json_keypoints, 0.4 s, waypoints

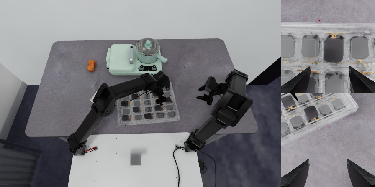R 279 -379 125, 23 56 -80, 92 -39 0, 55. L 299 -175 53, 5 -46 -89, -99 -11 0, 56. Camera -145 -11 916, 48 -3 -88, -3 -100 2
{"right": {"points": [250.6, -446.3, 220.1, 244.0, -364.7, 124.6, 313.4, -393.7, 124.7]}, "left": {"points": [293.4, -119.1, 159.5, 261.6, -178.6, 53.2, 337.4, -170.5, 53.4]}}

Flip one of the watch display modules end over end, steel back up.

{"right": {"points": [250.6, -446.3, 220.1, 244.0, -364.4, 124.8, 313.8, -393.6, 124.9]}, "left": {"points": [292.8, -119.9, 154.8, 260.2, -178.4, 48.2, 336.1, -170.7, 48.0]}}
